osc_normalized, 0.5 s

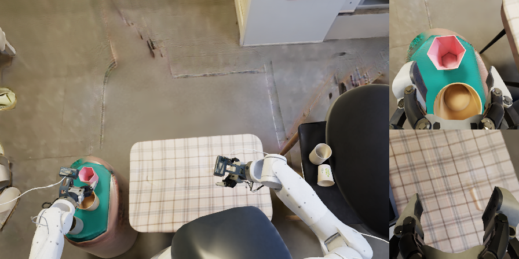R 401 -71 182, 23 68 -69, 96 -29 3, 89. L 432 481 89, 76 -17 -63, -21 -98 2, 93. Camera 58 41 1375, 41 -2 -91, -7 -100 -1

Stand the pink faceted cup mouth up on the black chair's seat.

[0.000, 0.000, 0.000, 0.000, 0.000, 0.000, -0.41, 0.002, 0.082, -0.024, 0.030, 0.014, 0.038, -0.49]
